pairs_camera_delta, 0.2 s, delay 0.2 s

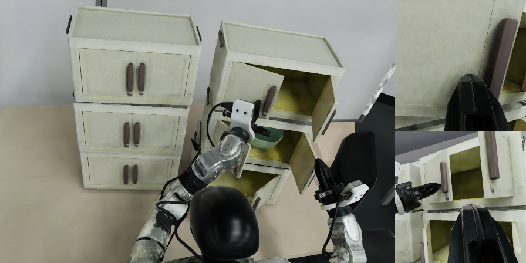R 293 77 806, -29 -93 21, 85 -15 50, 0. L 158 -72 859, 48 -74 48, 86 30 -41, 0. Camera 929, 15 -75 -65

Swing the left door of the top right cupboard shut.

R: position x=+56 y=-36 z=-2 rotation rx=+2.2 ry=+5.0 rz=+9.5 | L: position x=-2 y=-9 z=+28 rotation rx=-2.7 ry=-0.8 rz=+0.1
